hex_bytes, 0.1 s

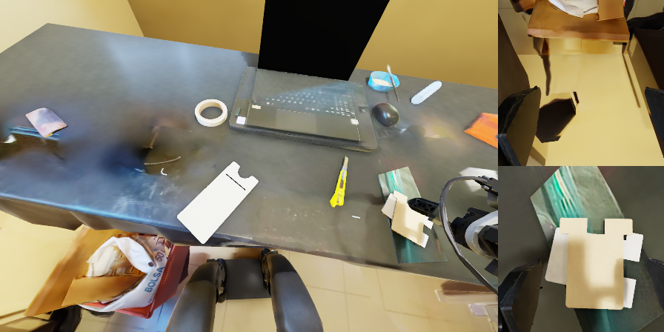R 392 308 57, 29 81 50, 86 1 -51, 78. L -457 342 -76, -33 94 5, -16 -1 -99, 78. Camera 381, 4 89 45, 100 -5 0

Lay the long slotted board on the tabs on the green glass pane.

7F078D7F18867C873F011800800800800800800000
